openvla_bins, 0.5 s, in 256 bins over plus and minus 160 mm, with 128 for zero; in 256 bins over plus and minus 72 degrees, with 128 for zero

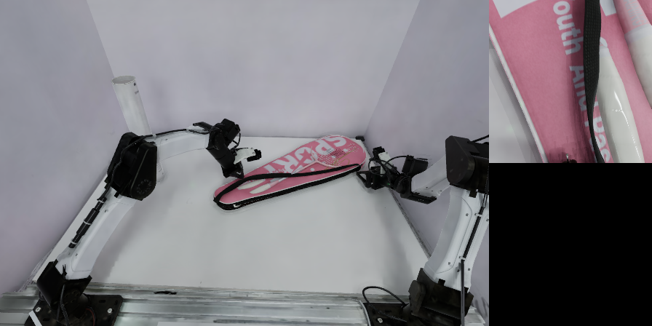R 478 34 919, -30 -25 92, -94 24 -25, 66. L -14 47 877, 46 58 67, 23 66 -72, 0. Camera 658, 1 -75 -66

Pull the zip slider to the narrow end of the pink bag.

120 118 141 128 128 128 182 128 128 128 128 128 128 0
